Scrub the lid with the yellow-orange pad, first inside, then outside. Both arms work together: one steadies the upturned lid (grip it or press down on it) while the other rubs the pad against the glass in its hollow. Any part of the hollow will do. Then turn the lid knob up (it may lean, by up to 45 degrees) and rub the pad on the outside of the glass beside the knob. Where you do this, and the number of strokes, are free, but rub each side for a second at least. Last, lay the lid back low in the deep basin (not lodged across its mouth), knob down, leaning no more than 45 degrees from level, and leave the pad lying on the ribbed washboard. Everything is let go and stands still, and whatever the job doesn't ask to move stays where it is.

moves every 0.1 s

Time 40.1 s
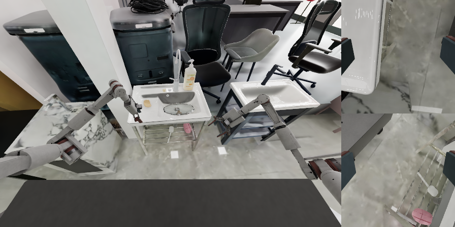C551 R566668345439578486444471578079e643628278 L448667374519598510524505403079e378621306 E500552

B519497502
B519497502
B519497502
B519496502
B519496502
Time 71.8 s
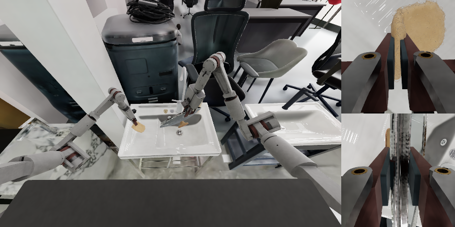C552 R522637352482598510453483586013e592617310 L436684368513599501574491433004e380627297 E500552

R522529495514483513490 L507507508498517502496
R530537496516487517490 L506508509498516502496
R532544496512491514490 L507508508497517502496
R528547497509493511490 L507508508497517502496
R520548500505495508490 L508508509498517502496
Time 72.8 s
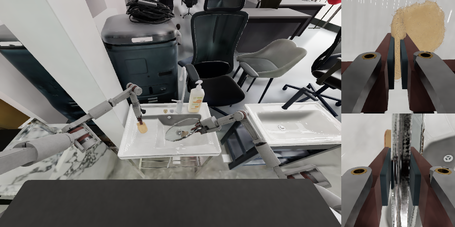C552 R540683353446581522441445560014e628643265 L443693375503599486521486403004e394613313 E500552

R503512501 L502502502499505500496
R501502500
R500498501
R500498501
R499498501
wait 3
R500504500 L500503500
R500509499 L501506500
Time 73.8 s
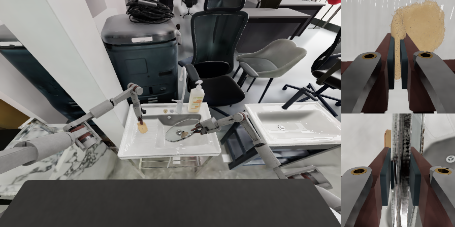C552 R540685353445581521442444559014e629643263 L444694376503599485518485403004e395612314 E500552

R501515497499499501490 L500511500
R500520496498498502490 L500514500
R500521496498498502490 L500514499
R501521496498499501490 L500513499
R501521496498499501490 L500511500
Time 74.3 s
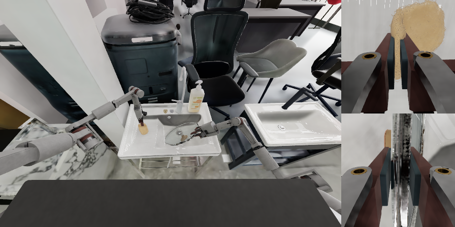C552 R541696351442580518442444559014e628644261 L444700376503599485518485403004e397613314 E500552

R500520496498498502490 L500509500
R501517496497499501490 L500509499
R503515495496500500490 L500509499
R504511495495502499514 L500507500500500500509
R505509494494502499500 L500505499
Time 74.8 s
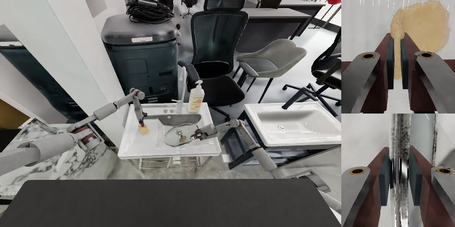C552 R542703349441580513442447562020e627645260 L444704377503599486518486403005e398614313 E500552

R505507494494502499508 L500504498500500500514
R505506495495502498500 L500502499500500500505
R505506495495501498500 L500501499500500500508
R505507494494502498500
R505506495493502498500 L500500500500500501512
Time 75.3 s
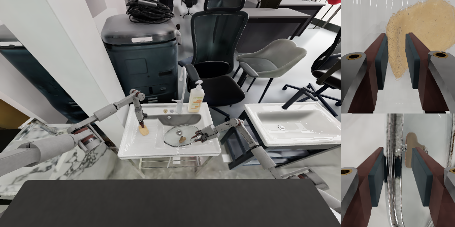C552 R544706346444582506443456569025e626644263 L444705376503599486518486403018e398614313 E500552

R505506495493501498500 L500500500500500501509
R504506495494501498500 L500500500500500500513
R504506494494502498500 L500500500500500500509
R504505495495501498500 L500500500500500500510
R503504497496501498500 L500500500500500500505
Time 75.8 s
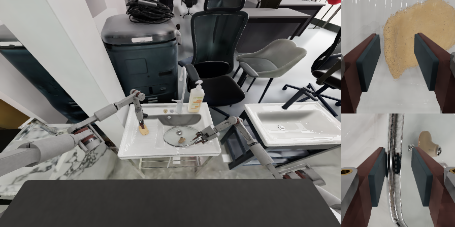C552 R546708344446584498443465574025e625643266 L444705376502599486518485403035e399614313 E500552

R501503499
hold
hold
hold
R503498499 L500496501
R505495498 L499492501
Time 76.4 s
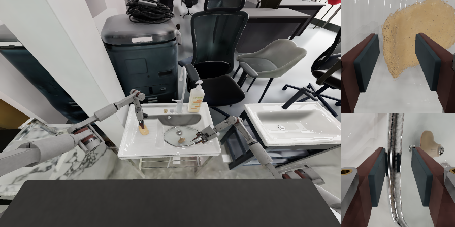C552 R546708344447585497443467575025e625643266 L444705376502599485518485403036e399614313 E500552

R509491498498500499500 L499488502500500500508
R512489498497499498500 L500484503500500500508
R513483501499499499512 L500480503500500500510
R515480501499500499512 L501478503500500500506
R517476502499501499525 L502473501500500500515
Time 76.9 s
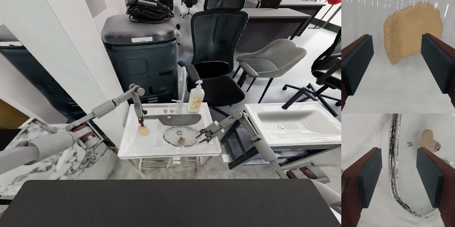C552 R553698343448585494442470576038e629641269 L445694376502599485517485403050e397612315 E500552

R518472503500500500518 L503469500500500500512
R519471503500500500527 L505466500501500500519
R520471503500501500518 L505463499501500500513
R516477503500500500519 L504470499500500499514
R512484502500500499511 L503478500500500499508
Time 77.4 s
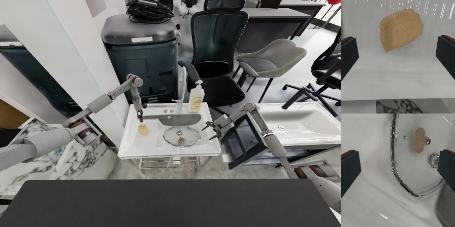C552 R561684345448585494442470576073e635637271 L447677376503599485517485403074e396608317 E500552

R506492501500500499506 L502489500500500500505
R502498500 L501497500
hold
hold
hold
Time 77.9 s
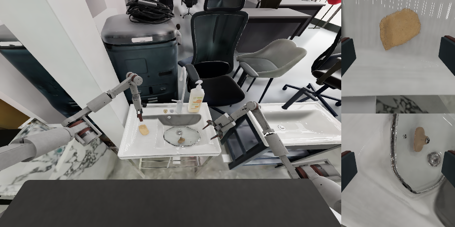C552 R562682345448585494442470575077e636636272 L447676376503599485518485403077e396607317 E500552

hold
hold
hold
hold
hold
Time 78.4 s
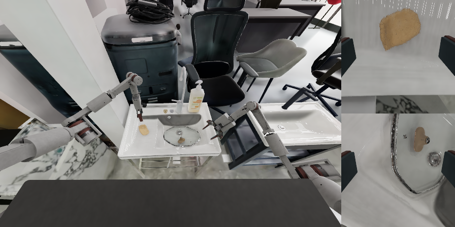C552 R562682345448585494442470576077e636636272 L447676376503599485518485403077e396607317 E500552

hold
hold
hold
hold
hold
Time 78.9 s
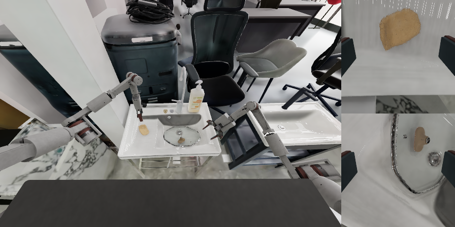C552 R562682345448585494442470576077e636636272 L447676376503599485518485403077e396607317 E500552

done
